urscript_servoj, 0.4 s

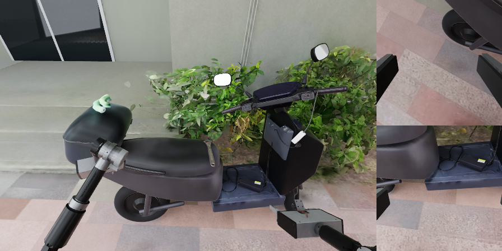R joints 82 -83 -78 -123 22 67 -10, 506 -356 875, 77 11 -63, 9 -99 -7, 82. L joints -111 -96 121 -105 25 116 -44, 631 353 916, 37 33 -87, 45 -88 -14, 57. Torso joints 552. Base. Camera 140 1 1517, 81 0 -58, 0 -100 0
servoj([1.4373, -1.4449, -1.3592, -2.1418, 0.3899, 1.1695, -0.1706]) # right
rq_move(1) # right
servoj([-1.9426, -1.6834, 2.1196, -1.8371, 0.4388, 2.0181, -0.7662]) # left
rq_move(77) # left
set_torso([0.552])
set_base([0.000, 0.000, 0.0000])

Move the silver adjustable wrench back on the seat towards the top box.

rq_move(81) # left
set_base([0.016, -0.010, -0.0200])
